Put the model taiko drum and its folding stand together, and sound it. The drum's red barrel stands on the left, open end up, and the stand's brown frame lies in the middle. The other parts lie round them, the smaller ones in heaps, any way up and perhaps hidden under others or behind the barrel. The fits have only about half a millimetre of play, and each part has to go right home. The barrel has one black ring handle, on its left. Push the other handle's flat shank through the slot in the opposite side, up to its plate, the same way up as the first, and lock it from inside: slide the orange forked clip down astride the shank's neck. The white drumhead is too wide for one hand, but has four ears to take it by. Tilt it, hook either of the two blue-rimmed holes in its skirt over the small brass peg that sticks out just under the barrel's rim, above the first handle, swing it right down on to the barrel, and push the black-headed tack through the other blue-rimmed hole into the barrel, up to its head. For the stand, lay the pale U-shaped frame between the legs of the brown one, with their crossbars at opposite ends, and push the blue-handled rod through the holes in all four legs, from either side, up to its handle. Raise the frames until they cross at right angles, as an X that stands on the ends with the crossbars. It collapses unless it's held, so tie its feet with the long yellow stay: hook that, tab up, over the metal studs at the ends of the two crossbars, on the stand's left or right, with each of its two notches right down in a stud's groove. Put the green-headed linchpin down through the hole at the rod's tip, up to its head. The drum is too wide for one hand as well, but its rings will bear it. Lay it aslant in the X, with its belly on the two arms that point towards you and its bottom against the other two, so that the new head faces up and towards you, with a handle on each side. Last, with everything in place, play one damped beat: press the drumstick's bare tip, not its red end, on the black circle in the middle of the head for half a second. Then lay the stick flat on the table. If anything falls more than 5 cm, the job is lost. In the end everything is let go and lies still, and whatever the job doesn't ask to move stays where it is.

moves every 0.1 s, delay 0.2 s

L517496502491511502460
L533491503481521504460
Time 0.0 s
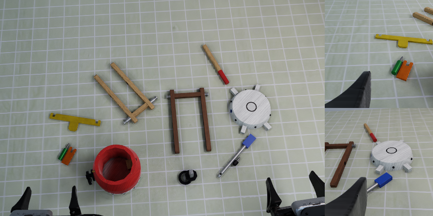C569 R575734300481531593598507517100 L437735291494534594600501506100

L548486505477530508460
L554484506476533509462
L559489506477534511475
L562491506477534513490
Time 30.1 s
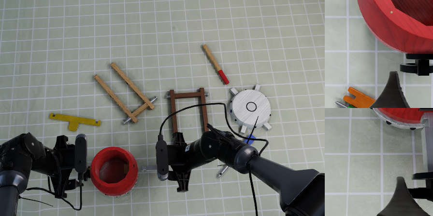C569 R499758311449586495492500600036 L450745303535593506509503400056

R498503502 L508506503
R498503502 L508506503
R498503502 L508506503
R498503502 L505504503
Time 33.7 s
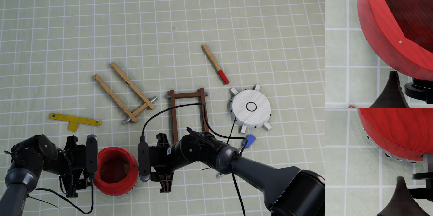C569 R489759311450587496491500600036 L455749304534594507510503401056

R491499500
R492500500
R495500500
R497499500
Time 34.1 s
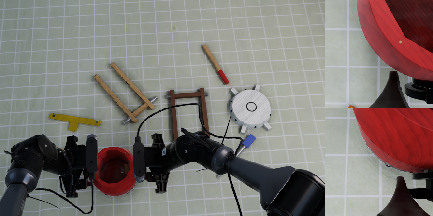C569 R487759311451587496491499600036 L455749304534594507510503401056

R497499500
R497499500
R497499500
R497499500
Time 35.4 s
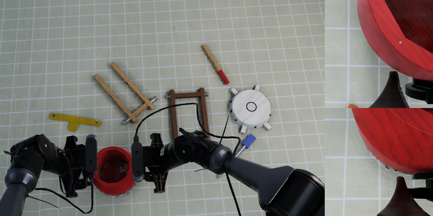C569 R486759311451587496491499600036 L454749304534594507511503401056

R503501501
R503501500
R503501500
R506493501
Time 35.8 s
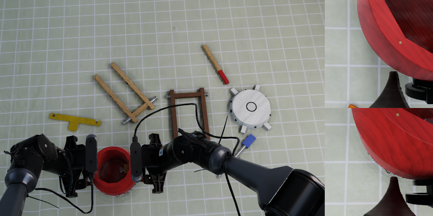C569 R485759310450586496492499600047 L454749304534594507511503401056

R509484501
R512477500500500499500
R514472500
R512480500
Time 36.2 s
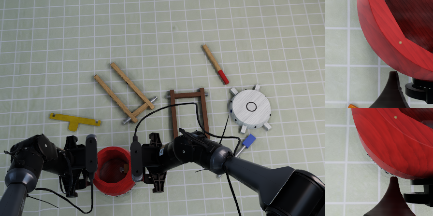C569 R485757311449586497491498600047 L454749304534594507511503401056

R509489501
R506495500
R505497500
R505497500
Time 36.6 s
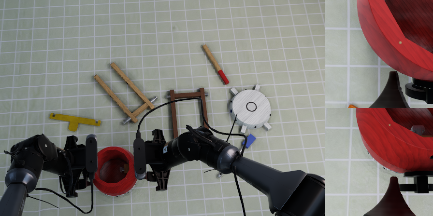C569 R487751311449586497491498600047 L454749304534594507510503401056

R505497501
R504497501
R502497501
R501498500
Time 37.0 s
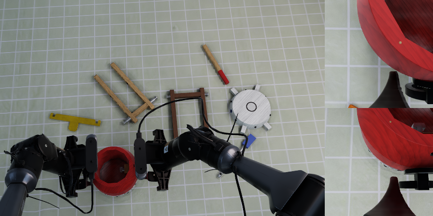C569 R488751311450586497491499600047 L454749304534594507510503401056

hold
hold
hold
hold
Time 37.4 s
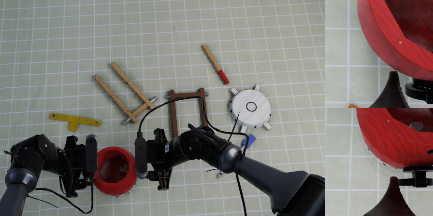C569 R488750311450587497491498600047 L454749304534594507510503401056

L497487500
L494474500
L491469502499490500500
L488471503498479501500
L485478506496466502509
L484482508496459503509
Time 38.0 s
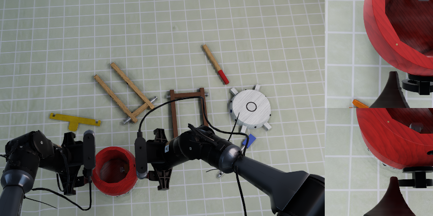C569 R488750311450587497491498600047 L455741305536593508514503401056

L483486511496454503505
L482489513496453503500
L481492516497452503500
L481494519498453503500
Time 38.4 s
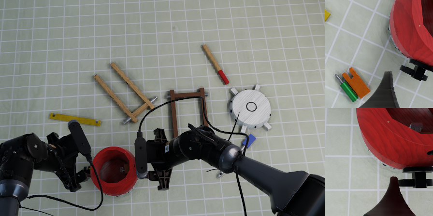C569 R488750311450587497491498600047 L452736307529594516555497416065

L480496520498453503500
L480498520498452503500
L481502518498452503500
L482506517498452503500
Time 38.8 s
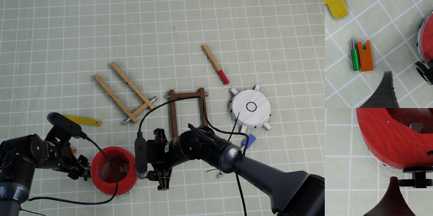C569 R488750311450587497491498600047 L448734312517596523589495455065

L484510515498453503500
L485512514498453503500
L487514513498453503500
L487516512498453503500
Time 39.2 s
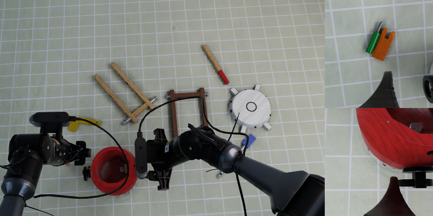C569 R488750311450587497491498600047 L445737316503597522600495506065

L488517512499453503500
L489517512499453504500
L490517511499454504500
L490518510499454503500
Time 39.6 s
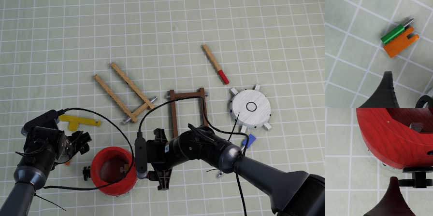C569 R488750311450587497491498600047 L442743319491598515583499555065

L489525508499462503500
L488533507499471503500
L490524506500484503500
L492514506501493502500
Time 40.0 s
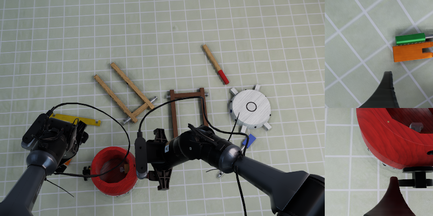C569 R488750311450587497491498600047 L439750321484599505549503587065

L492505503
L492503502
L493502502
L493502502
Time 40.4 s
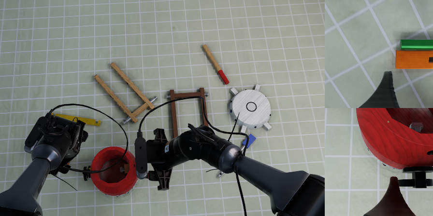C569 R488750311450587497491498600047 L438754322483598503540504591065

L494502501
L496502501
L498501500
hold
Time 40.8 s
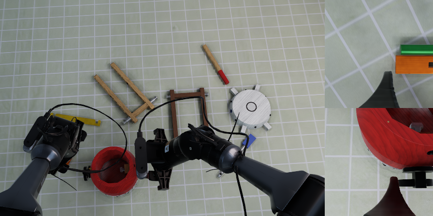C569 R488750311450587497491498600047 L437754323482598504540504591065

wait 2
L499506501
L499511501
L498514501
L499513501
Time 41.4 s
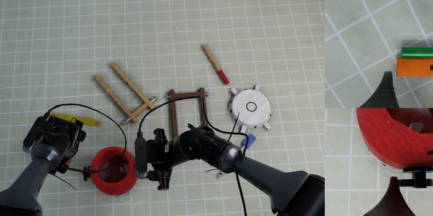C569 R488750311450587497491498600047 L437756323481598504540504591065

L499510502
L500509502
L499509502
L499509501
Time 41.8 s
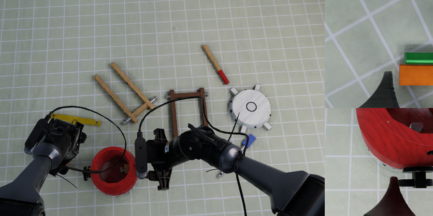C569 R488750311450587497491498600047 L436760323481598504540504591065

L499507500
L500504500
hold
hold
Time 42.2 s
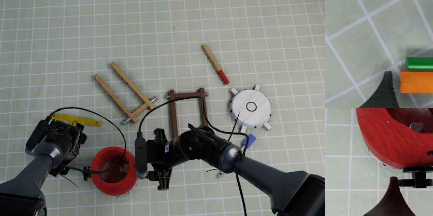C569 R488750311450587497491498600047 L436762323481598504540504591065

hold
hold
L500500500500501500460
L500500500501501500460
L500500500500501500460
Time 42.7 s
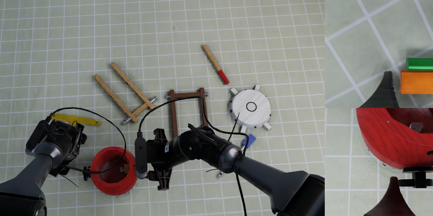C569 R488750311450587497491498600047 L436762323481598504540504591058

L500500500500501500460
L500500500500501500460
L500500500500500500460
L501482500
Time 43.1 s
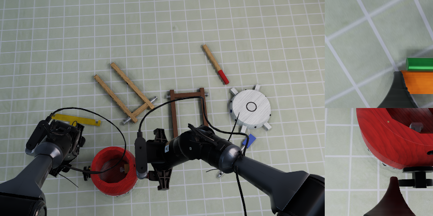C569 R488750311450587497491498600047 L436762323481598504540504591048

L501464500
L501467501
L501477501
L502490500
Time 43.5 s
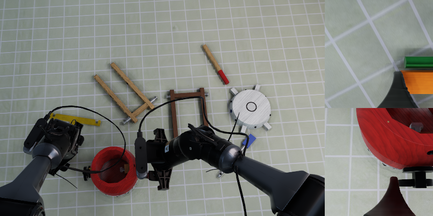C569 R488750311450587497491498600047 L435758323480598504541504591048

L502494500
L502494501
L502494502
L502495502
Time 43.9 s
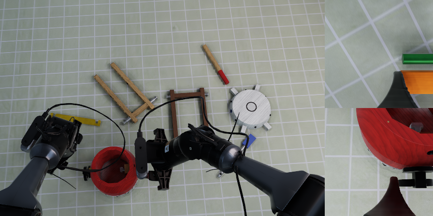C569 R488750311450587497491498600047 L435755323480598504541505591048

L501496502
L501498501
hold
hold
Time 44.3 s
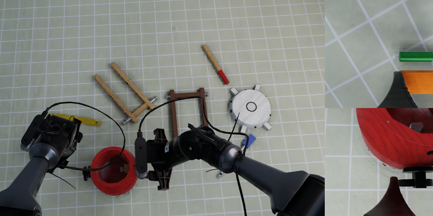C569 R488750311450587497491498600047 L436754324481598504540504591048

hold
L482501510500490500490
L465502519500480499490
L452506525500472499490
L449511525499469499490
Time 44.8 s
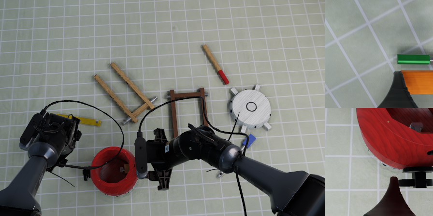C569 R488750311450587497491498600047 L433753325481598504536503593048

L465514517499479500490
L481516508499489500490
L493517502499496500490
L497517502
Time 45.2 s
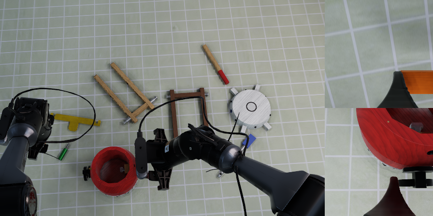C569 R488750311450587497491498600047 L418755332481598499509503600049

L498518501
L499519499
L499515498
L498511497
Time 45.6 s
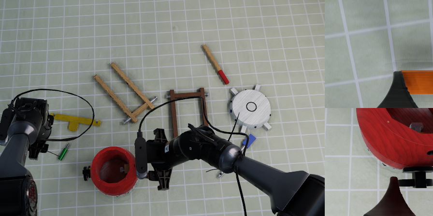C569 R488750311450587497491498600047 L417759333482598499507503600049

L498508497
L498507497
L498507497
L498507497
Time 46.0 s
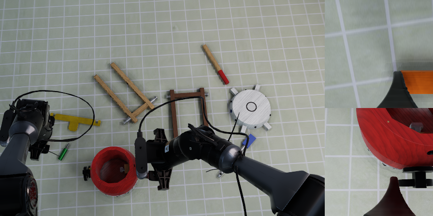C569 R488750311450587497491498600047 L417761333482598499507502600049

L498505497
L499503498
hold
hold
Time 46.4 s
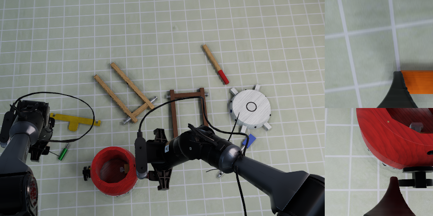C569 R488750311450587497491498600047 L417762333482598498506503600049

hold
hold
L500500500500500500514
L500500500500500500513
L500500500499500500511
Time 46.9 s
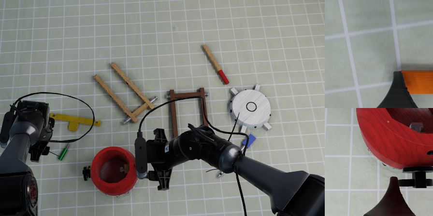C569 R488750311450587497491498600047 L417762333482598498506503600049

hold
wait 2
L502486500
L504472500500500500500
L503468498504509503500
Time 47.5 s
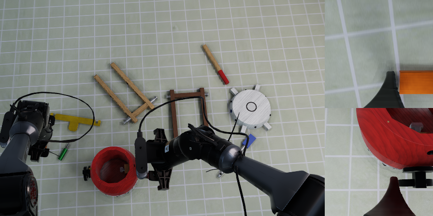C569 R488750311450587497491498600047 L417762333482598498506503600060

L503469498509518506500
L503479497513530510500
L501488497516539514500
L500493498518544515500
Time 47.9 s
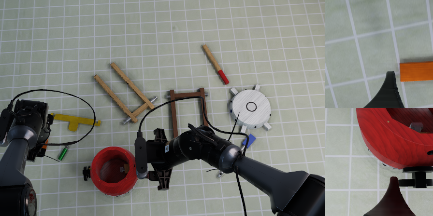C569 R488750311450587497491498600047 L417754331478597503516501599060

L500493499518546515500
L501493499519546515489
L502492499519547514489
L501492497520546515482
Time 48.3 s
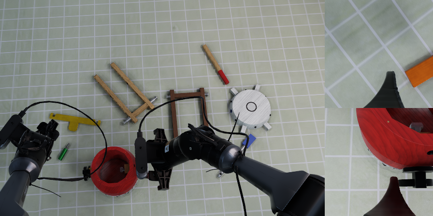C569 R488750311450587497491498600047 L418753328470591530559492581058

L502491496518545513487
L505492498515531510493
L506493498517531512500
L503493497521533515500
